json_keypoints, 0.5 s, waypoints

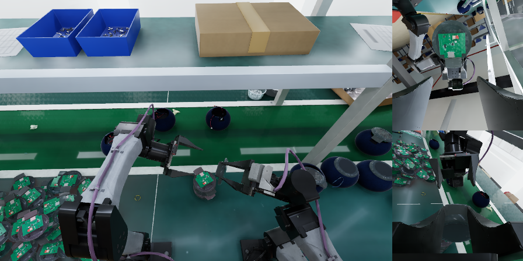R 177 -41 292, 32 94 11, 84 -34 41, 38. L 210 37 289, -8 -91 -40, 85 -27 44, 76. Camera -83 44 799, 63 -2 -77, -3 -100 0
{"right": {"points": [138.4, -154.1, 278.7, 153.0, -31.6, 280.4, 201.7, -51.3, 304.2]}, "left": {"points": [219.3, 146.1, 337.3, 250.9, 23.5, 310.6, 168.6, 49.6, 267.7]}}

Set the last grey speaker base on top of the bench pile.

{"right": {"points": [121.4, -138.2, 290.4, 146.7, -20.4, 308.9, 180.9, -38.6, 327.6]}, "left": {"points": [219.2, 146.1, 337.4, 251.4, 23.5, 310.8, 168.0, 49.7, 267.6]}}
